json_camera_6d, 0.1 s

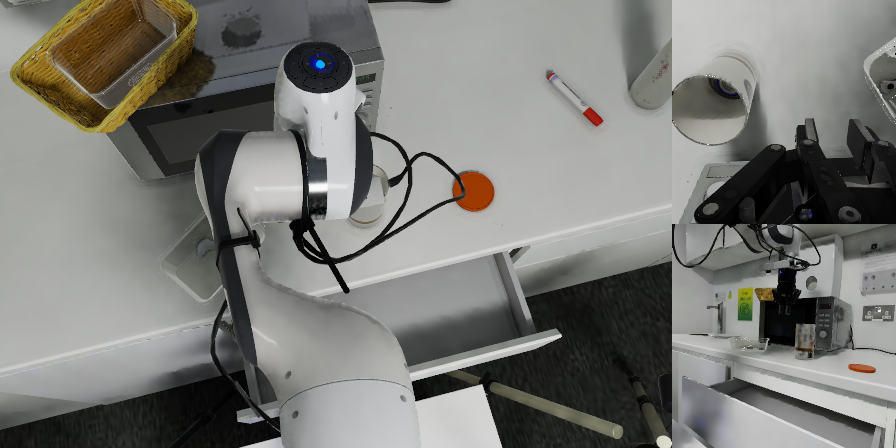R -49 -60 940, -10 29 95, -97 17 -15, 30. Camera 1050, 0 -32 -95
{"arm": {"position": [-0.049, -0.060, 0.940], "rotation": [0.209, 0.941, -0.266, -0.973, 0.173, -0.153], "gripper": 0.030}}

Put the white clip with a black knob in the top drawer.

{"arm": {"position": [-0.082, -0.045, 0.946], "rotation": [-0.035, 0.962, -0.270, -0.991, -0.068, -0.114], "gripper": 0.030}}
